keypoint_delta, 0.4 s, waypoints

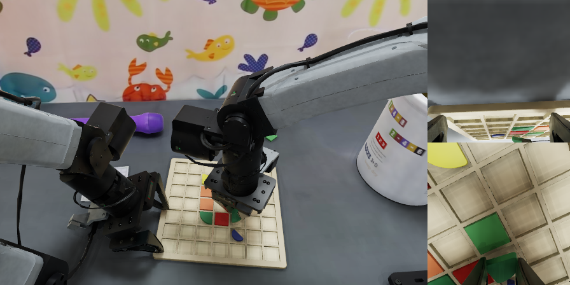R 76 491 325, 8 99 6, 87 -4 -49, 23. L -64 500 291, 54 84 2, 2 -4 100, 80. Camera 521, 5 70 71, 100 -6 0

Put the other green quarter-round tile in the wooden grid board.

R499507500507501496499500500 L494513489480515498474511489
